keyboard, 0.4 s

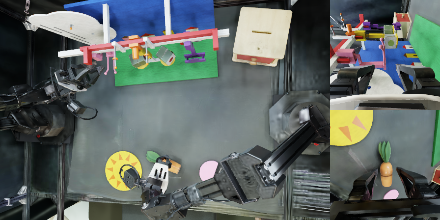R -201 843 -156, -6 90 44, 31 -40 86, 57. L -389 693 179, 92 1 38, 0 100 -2, 40. Camera 875, -23 97 5, 97 23 0

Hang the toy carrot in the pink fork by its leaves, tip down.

R> x4
